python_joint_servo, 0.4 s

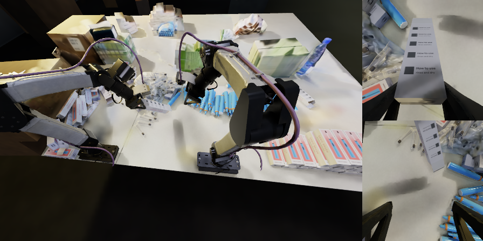R joints 16 82 75 -72 -33 -69, 236 -146 235, 0 57 -82, 100 -2 -2, 76. L joints -37 81 61 -48 11 26, 236 93 163, 18 -37 -91, -90 -43 0, 49. Camera -157 -176 656, 52 9 -85, 10 -99 -5
right.servo_j([0.283, 1.424, 1.306, -1.263, -0.584, -1.211])
right.gripper.move(0.076)
left.servo_j([-0.644, 1.413, 1.058, -0.831, 0.192, 0.447])
left.gripper.move(0.049)

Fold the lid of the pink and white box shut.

right.servo_j([0.326, 1.481, 1.335, -1.279, -0.638, -1.302])
left.servo_j([-0.637, 1.471, 1.156, -0.858, 0.322, 0.627])
left.gripper.move(0.048)
